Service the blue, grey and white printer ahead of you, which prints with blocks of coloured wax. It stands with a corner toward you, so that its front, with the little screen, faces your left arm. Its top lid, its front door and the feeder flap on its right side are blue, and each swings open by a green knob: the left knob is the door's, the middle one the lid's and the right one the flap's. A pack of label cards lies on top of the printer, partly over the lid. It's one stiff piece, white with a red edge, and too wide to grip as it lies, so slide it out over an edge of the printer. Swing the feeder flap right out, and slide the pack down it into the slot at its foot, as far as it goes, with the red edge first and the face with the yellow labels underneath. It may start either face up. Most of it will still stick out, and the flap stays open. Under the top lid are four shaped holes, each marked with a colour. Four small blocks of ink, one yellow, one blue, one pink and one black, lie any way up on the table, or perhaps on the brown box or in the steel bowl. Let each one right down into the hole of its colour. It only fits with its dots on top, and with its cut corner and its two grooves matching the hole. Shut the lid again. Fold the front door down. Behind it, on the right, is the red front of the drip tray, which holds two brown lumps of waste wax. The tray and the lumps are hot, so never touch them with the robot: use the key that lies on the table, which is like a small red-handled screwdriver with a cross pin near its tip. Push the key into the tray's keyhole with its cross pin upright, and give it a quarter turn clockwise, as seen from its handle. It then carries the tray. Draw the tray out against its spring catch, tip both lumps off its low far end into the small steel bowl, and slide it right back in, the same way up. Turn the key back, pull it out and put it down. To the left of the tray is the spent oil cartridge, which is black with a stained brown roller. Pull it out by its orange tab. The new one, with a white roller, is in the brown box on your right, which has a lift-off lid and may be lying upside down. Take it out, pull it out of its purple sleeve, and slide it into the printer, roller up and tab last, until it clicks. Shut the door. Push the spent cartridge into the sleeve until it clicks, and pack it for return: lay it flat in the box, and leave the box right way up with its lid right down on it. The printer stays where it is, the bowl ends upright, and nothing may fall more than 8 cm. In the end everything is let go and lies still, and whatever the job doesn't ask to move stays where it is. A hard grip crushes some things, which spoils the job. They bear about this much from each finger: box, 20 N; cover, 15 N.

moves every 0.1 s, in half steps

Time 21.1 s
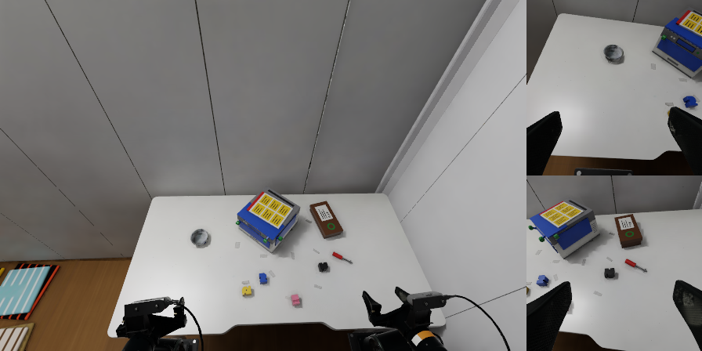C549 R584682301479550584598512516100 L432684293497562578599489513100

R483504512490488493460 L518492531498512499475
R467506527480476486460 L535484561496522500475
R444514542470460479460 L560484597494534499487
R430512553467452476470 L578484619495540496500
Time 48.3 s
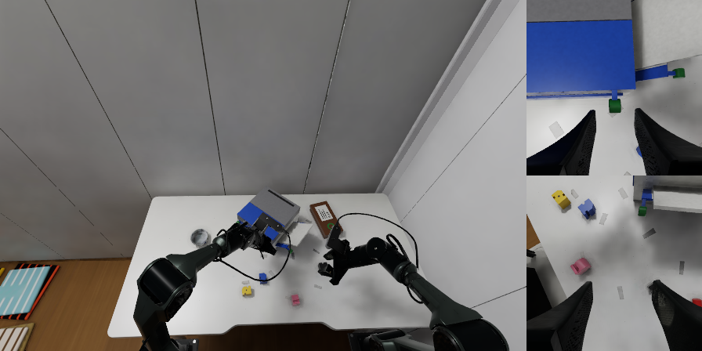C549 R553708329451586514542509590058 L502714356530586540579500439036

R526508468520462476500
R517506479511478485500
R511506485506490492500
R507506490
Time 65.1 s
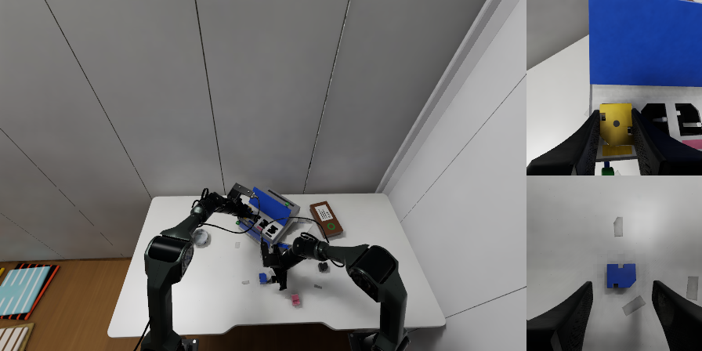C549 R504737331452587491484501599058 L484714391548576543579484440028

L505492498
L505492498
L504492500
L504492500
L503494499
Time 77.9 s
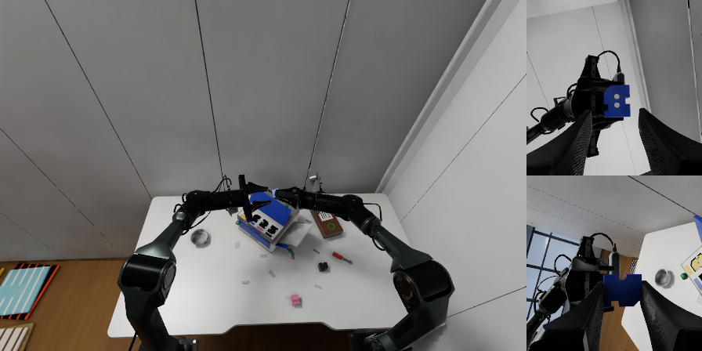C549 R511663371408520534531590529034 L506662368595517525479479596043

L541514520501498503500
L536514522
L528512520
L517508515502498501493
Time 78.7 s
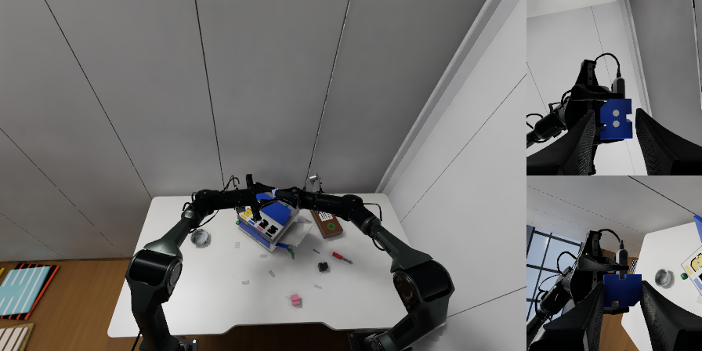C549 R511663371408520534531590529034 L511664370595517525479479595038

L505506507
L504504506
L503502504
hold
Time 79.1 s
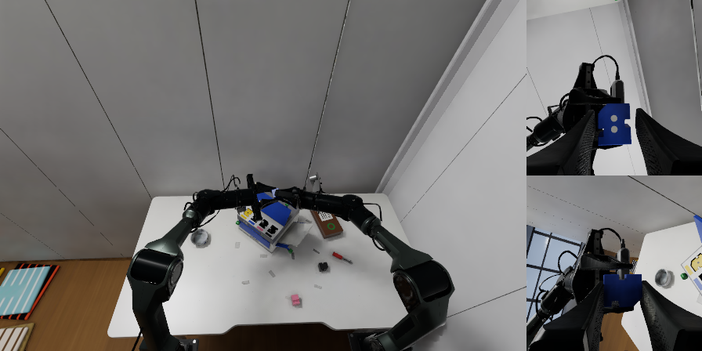C549 R511663371408520534531590529034 L512664371595518526478478595038

hold
hold
L500500500500500500480
L500500500500500500480
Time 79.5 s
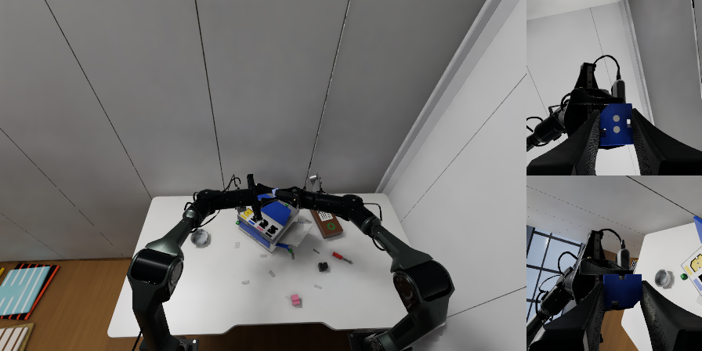C549 R511662371408520535531590529034 L512664371595518525479478595028

L499500502500500500490
L499500502500500500491
L499500502500500500491
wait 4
R499500497500500500515
R501500498500500500515
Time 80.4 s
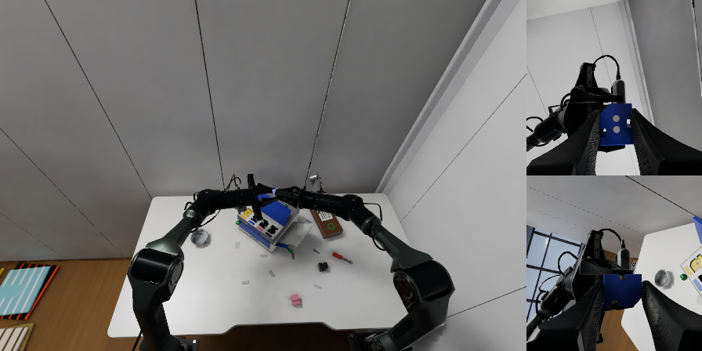C549 R511662371408520535531590529042 L512664371595517525479478595028

R515498492500500500510
R531494486
R543492480
R552488480
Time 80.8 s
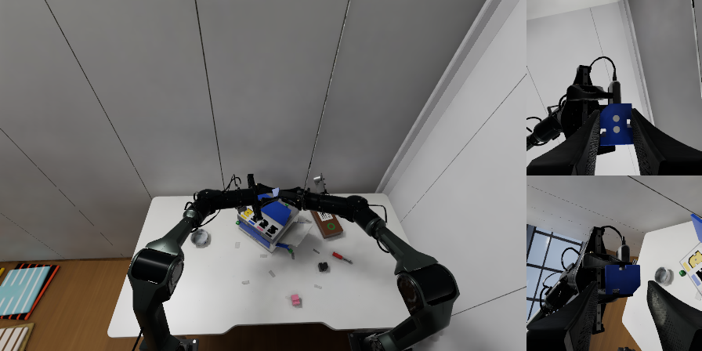C549 R515662369408520534530591529048 L512664371595517525479478595028

R550518460478506494510 L500528500524506520490
R549550439459510489510 L500556500547514540490
R553588417434520484505 L496576503564522555490
R561610405423526481500 L495586502571528561490
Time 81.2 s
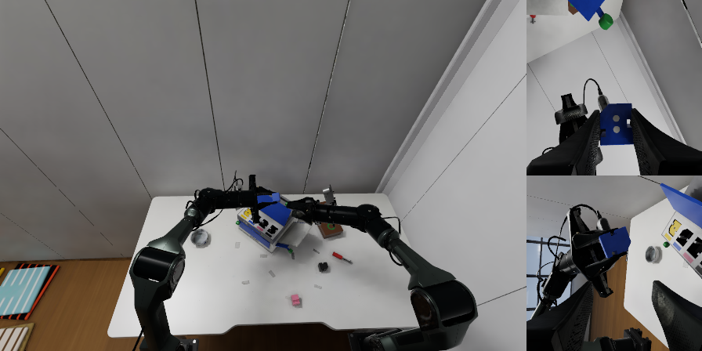C549 R523670357411533532537593505057 L511672372592530524493453588028

R558626410416534480500 L493584501571532561490
R553636417414540481500 L490582502572536559490
R539644423415544484500 L486578507572538559490
R527648424417544484500 L482576509572540559490
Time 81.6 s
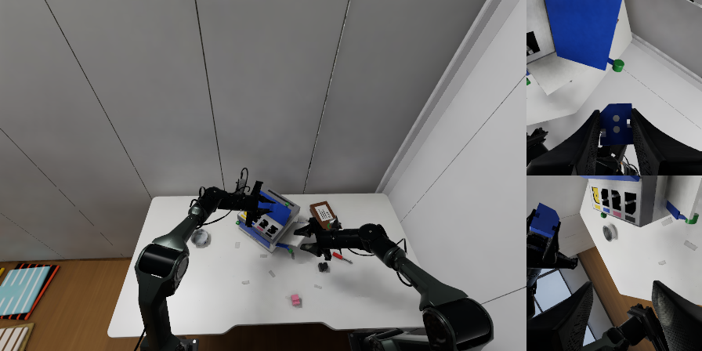C549 R530692341421557525541578453057 L509685373584550522528426562028

R519646423419544483500 L478572514570544558490
R517646419420544482500 L475568515568546557490
R516648415418544476500 L472562517568548557490
R518650411420544473500 L470560521565550558490
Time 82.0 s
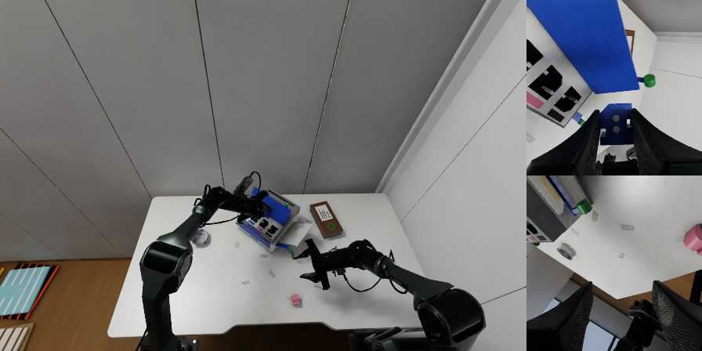C549 R532715326432573511532543416057 L504696375571566523563425521028

R518636416429542468500 L469554523565554558490
R517622422438538468500 L466552524564556557490
R518594440454530471500 L466546526561558558490
R519572451466524475500 L464542529559558557490
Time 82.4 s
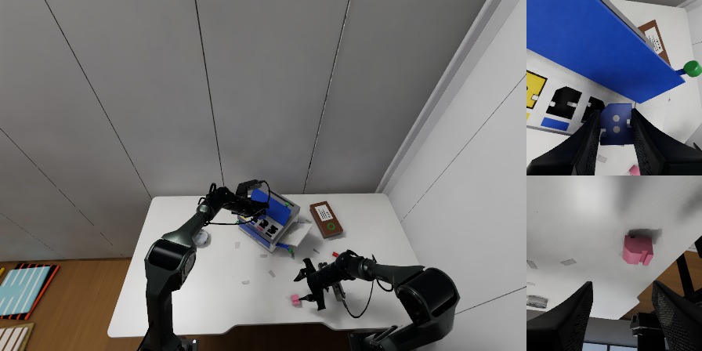C549 R533732314445583496519508402057 L499704379557578527582448476028

R516544472481516484500 L465538532557560556490
R513526486492510489500 L466534535555562557490
R512516494498504495500 L477534525538542540490
R510512498498502495500 L489536515521522521490
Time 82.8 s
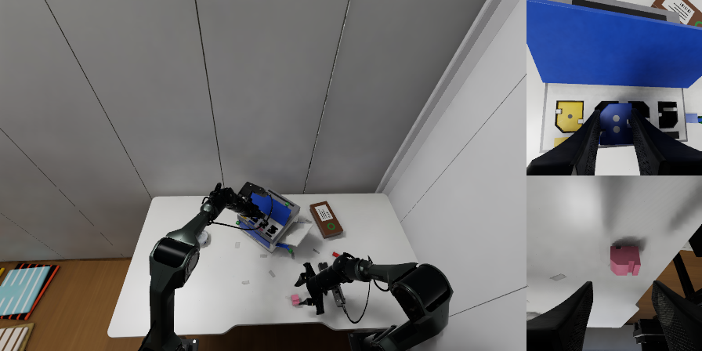C549 R534735312448585493516502401057 L494709384545583532579480442028

R510512498 L497532505509508509490
R508510497 L502532501
R507508499 L503520499
R505506498 L503510499
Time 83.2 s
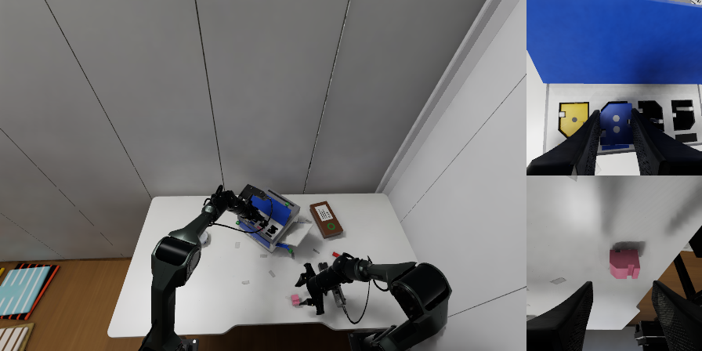C549 R534736312449586493515501401057 L493713384543584533578483440028

R504504497 L504506497
L504504497
L504504497
L504502497
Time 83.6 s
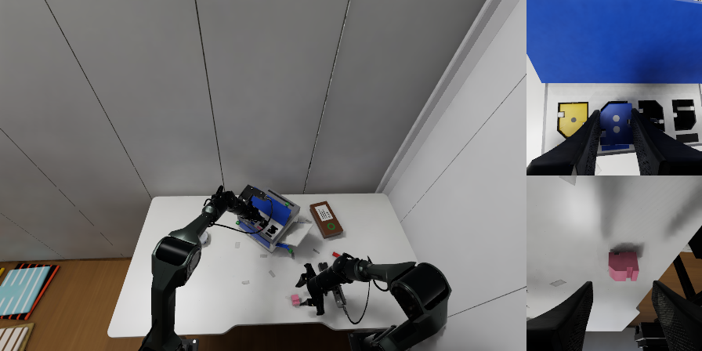C549 R535736311450586493515501401057 L493714384543584533578483440028

hold
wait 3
L500504500
L500508500
L500510500
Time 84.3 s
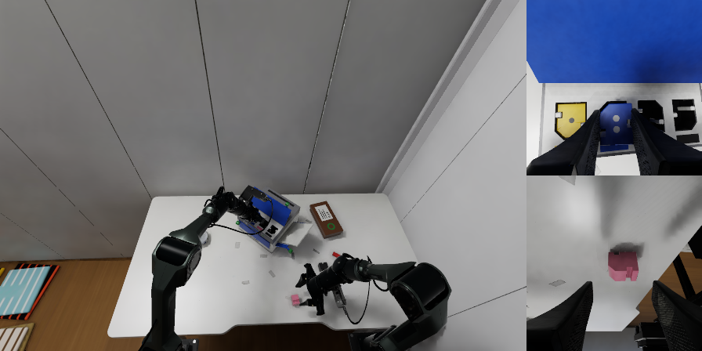C549 R535736311450586493515501401057 L493714384543584533578484440028

L500510500
L500510500
L502510501
L500508500
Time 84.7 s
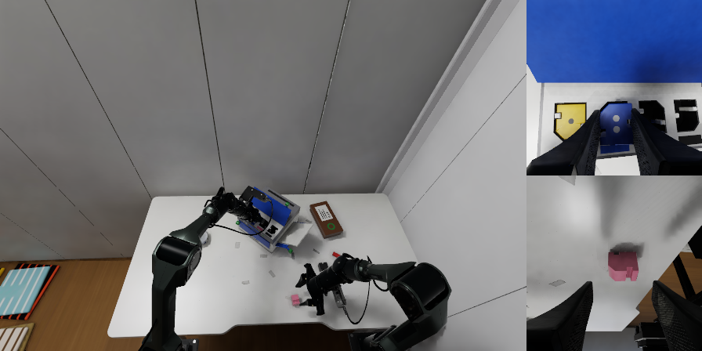C549 R535736311450586493515501401057 L494715384543584534578484440028

L500506500
L500504500
L500504500
L500504500
hold
L500504500
L500504500
L499504502
L498504504
L497502505
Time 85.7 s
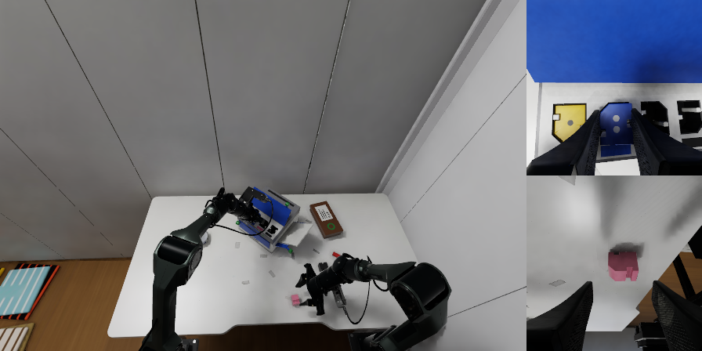C549 R535736311450586493515501401057 L494716384543584533578483440028

L496500505503500504490
L496498505507500508490
L496496503513500515490
L499498502516500519490
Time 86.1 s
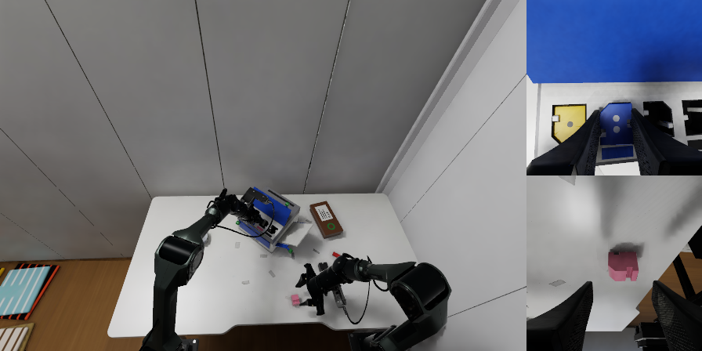C549 R535736311450586493515501401057 L494717384539585535578489439028

L499494502516498519490
L500494500514498513490
L500494500511498510490
L500494500508498506490
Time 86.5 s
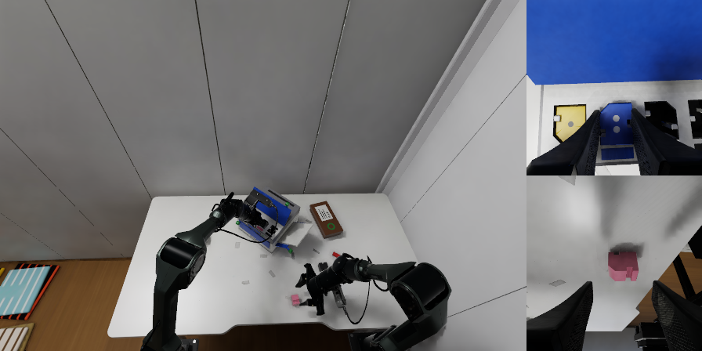C549 R535736311450586493515501401057 L494718384533585541579499439028

L500492500
L500492500
L500492500
L500492500
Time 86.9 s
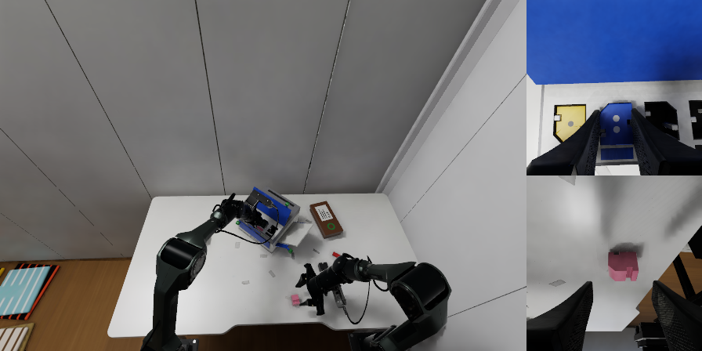C549 R535736311450586493515501401057 L494718384532585542579500439028

L500492500
L499494502
L499494502
L499494502
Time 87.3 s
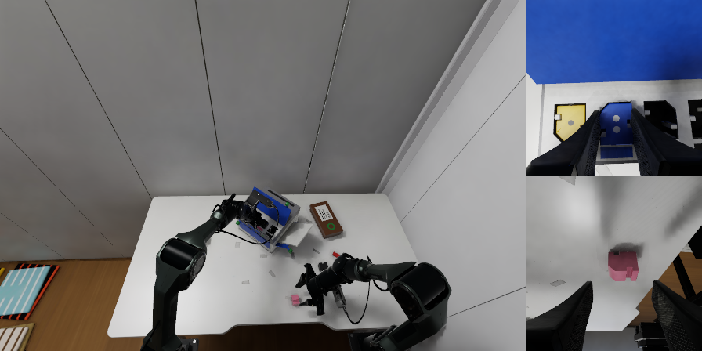C549 R535736311450586493515501401057 L494717384531585542579501439028

L499496502
hold
hold
hold
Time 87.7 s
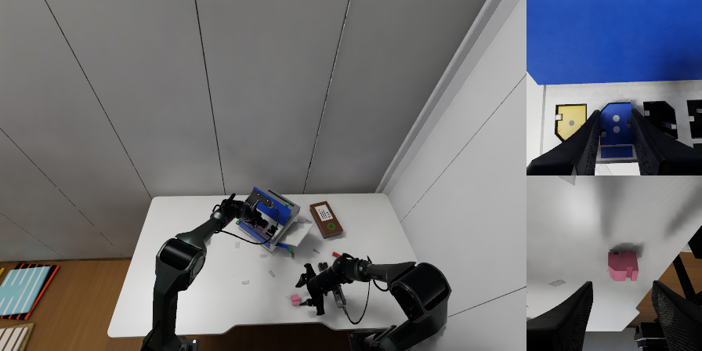C549 R535736311450586493515501401057 L494717384532585542579501439028

L500500500500500500514
L500500500500500500513
L500500500500500500508
hold
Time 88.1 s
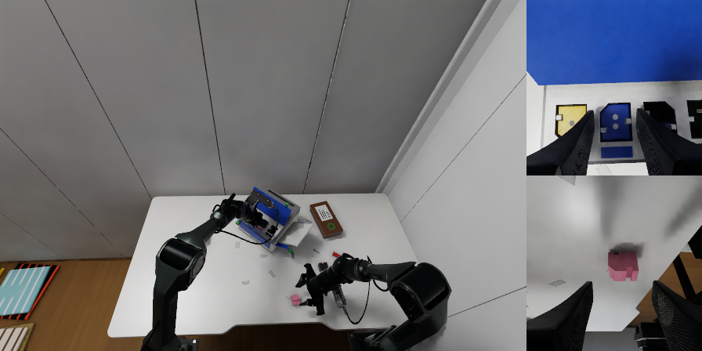C549 R535736311450586493515501401057 L494717384532585543579501439039

hold
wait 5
R496514498
R490528497
R486540498
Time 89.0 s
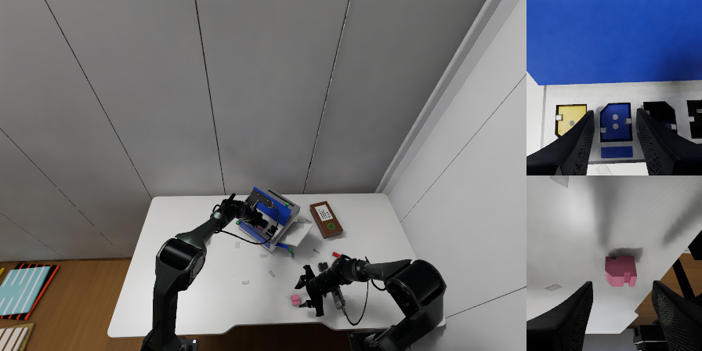C549 R534739310450586492515500401057 L494717384532585543579501439039

R482542500
R484536501504500502500
R488528501
R494516504504500502490
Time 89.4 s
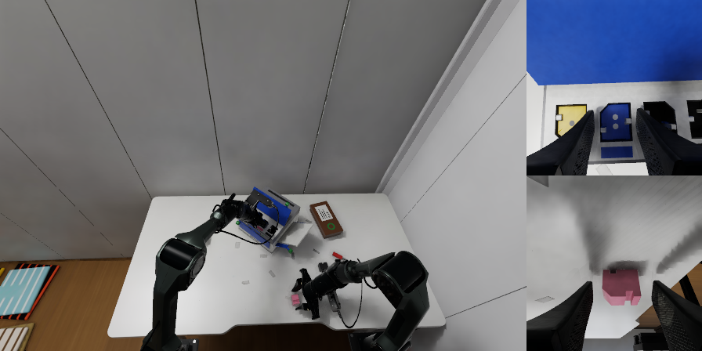C549 R532745310450586492516500401055 L494717384532585543579501439039

R496506503502500501490
R498502504502500501495
hold
hold
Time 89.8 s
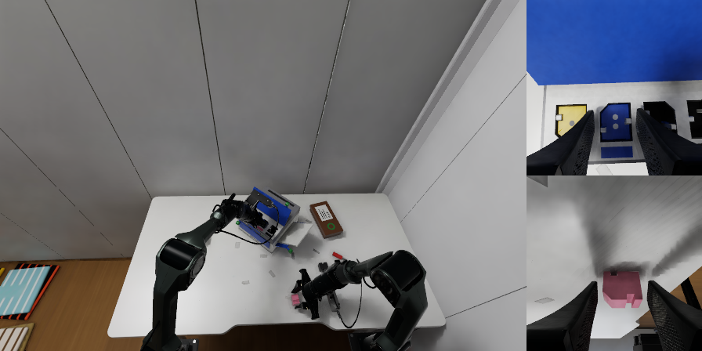C549 R532745310450586493516501401048 L494717384532585543579501439039

hold
R499500502500500500493
R499500502500500500493
hold
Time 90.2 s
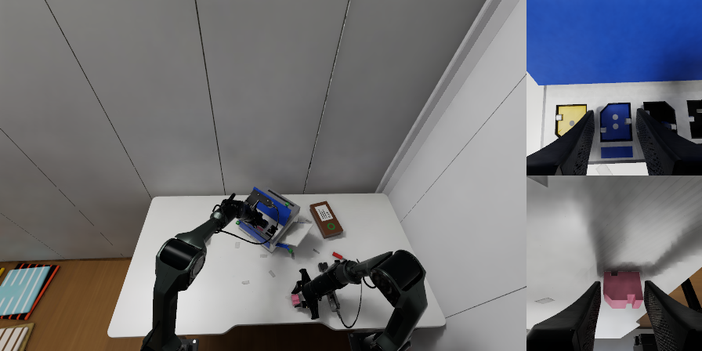C549 R532745310450586493516501401042 L494717384532585543579501439039

hold
hold
hold
R500500500500500500482
R500500500500500500482
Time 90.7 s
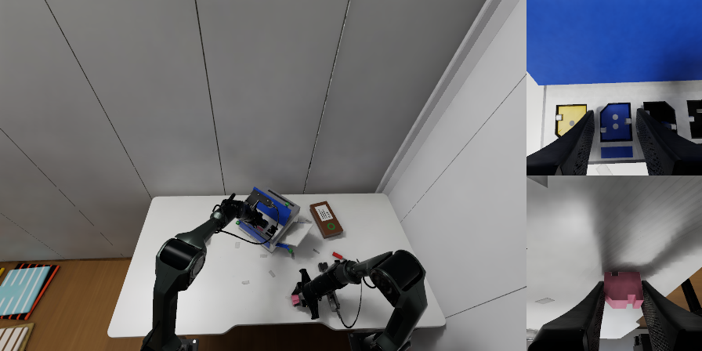C549 R532745310450586493516501401034 L494717384532585543579501439039

R499500502500500500491
R499500502500500500491
R500500500500500500491
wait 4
R500482500 L506478487487490485505
R500466500 L511454472477480469505
R499450502 L523428451462472451500
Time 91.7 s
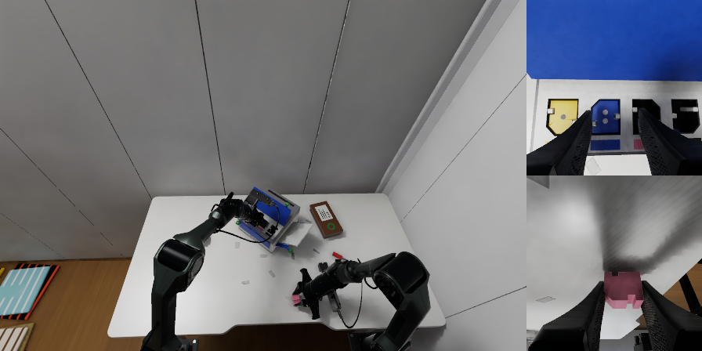C549 R532743310451587493515500401034 L496713381537585538582490444043

R496442503 L531410440452468437500
R479434525496512513490 L536432420440470436500
R462430551489524523490 L538460407432474439500
R450414582485538537490 L533498394422478445500
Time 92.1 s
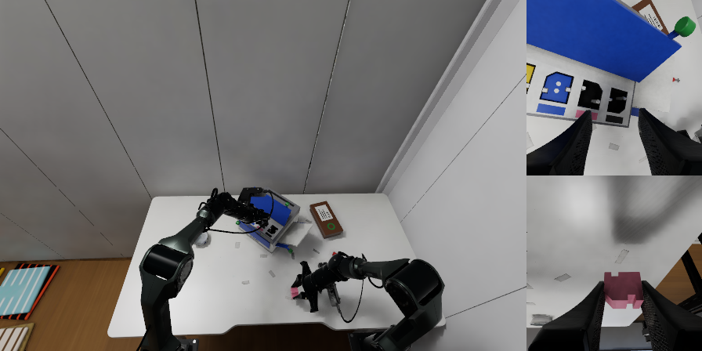C549 R529734315445583495508499400034 L501703369559578521580448469043

R445400602480546546490 L529518388418482450500
R442388607477552553490 L526516399424484455500
R441384605472552558490 L522510413430486460500
R441404596468544558490 L519502438447488468500
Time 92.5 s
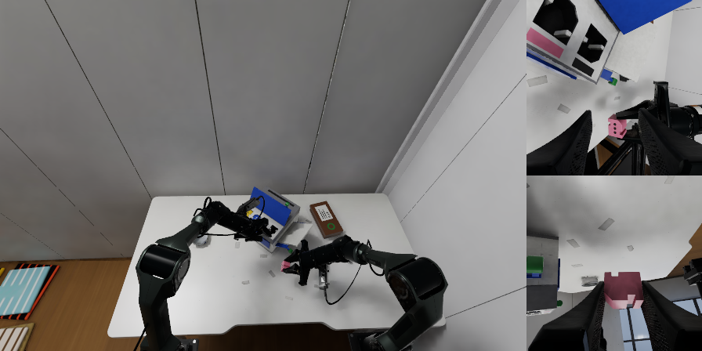C549 R520719334425566505481486403034 L504706353575567499567426504043

R440424589464538556490 L513500455457490473500
R451450570468528544490 L508500475475494483500
R462464555474520536490 L504500487485496490500
R478476532484510524490 L503500495492498494500
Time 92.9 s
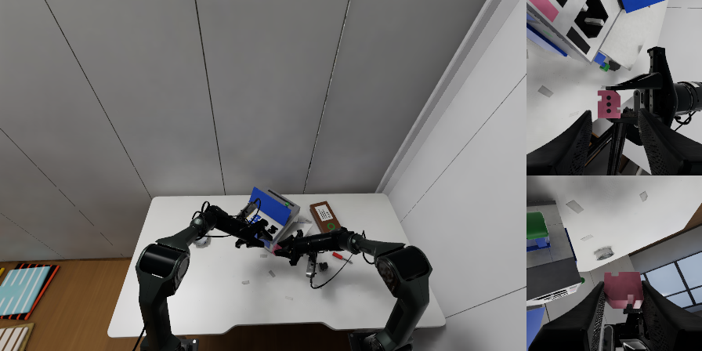C549 R513713345414550509471465411034 L505706349579561494561422516043

R488480516493504514490 L502500496495500496500
R493482505496502509490 L502500496495500496500
R495482502498500508490 L502502496495500496500
R495482502499500506490 L502502496
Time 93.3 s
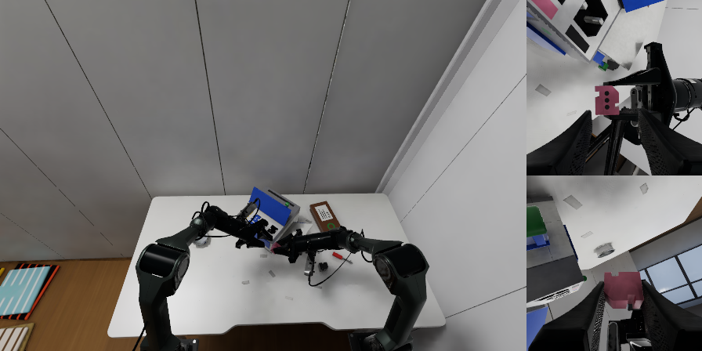C549 R512713346413548509471462412034 L506706349580559494559422518043

R496482503499500506490
R496486503
R499490502
R500494500
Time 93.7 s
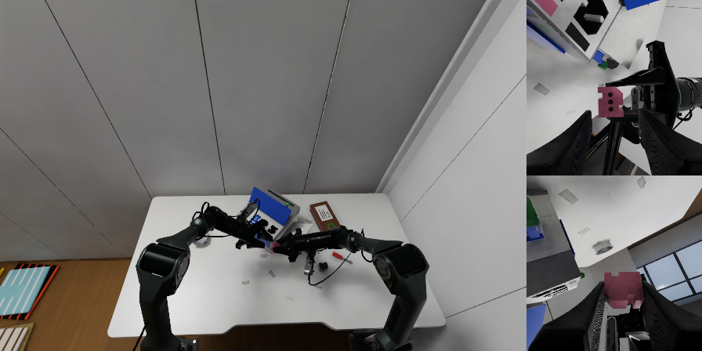C549 R511711346412546509471461412034 L506706349581559493559421518043

R500496500
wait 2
L511510501
L522520500
L529526500
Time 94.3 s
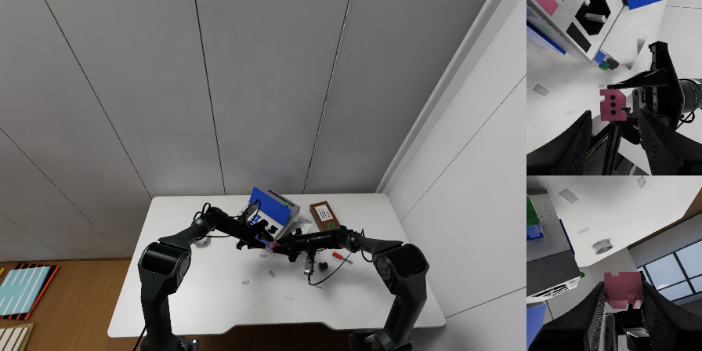C549 R511711346411546509471461412034 L507708349581558493558421519043

L536530499
L532526502
L525520503
L515512505504498502493
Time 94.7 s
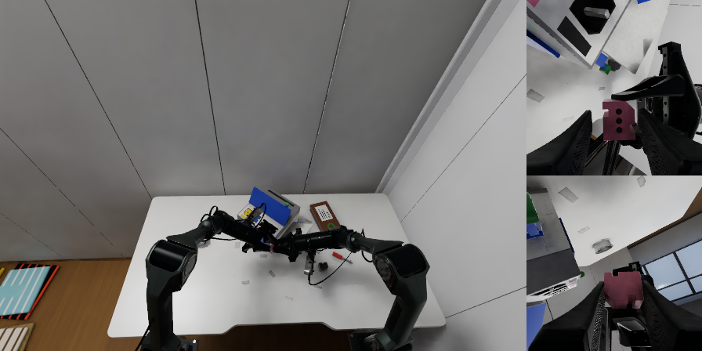C549 R511711346411546509471461412034 L512712348581558492559421519042

L509504504504498502493
L505500504
L503500504
L504500502
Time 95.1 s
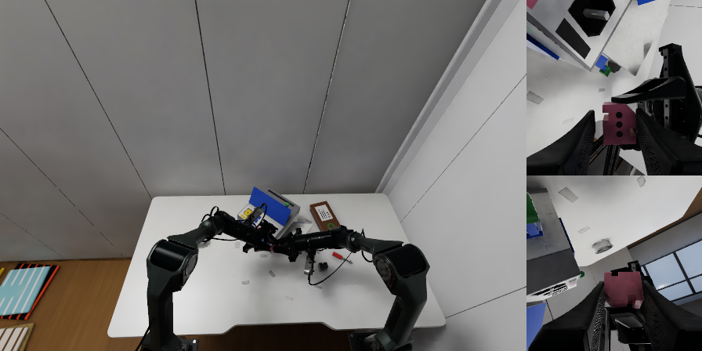C549 R511711346411546509471461412034 L512712348581558493559421519037

L504500502
hold
hold
hold
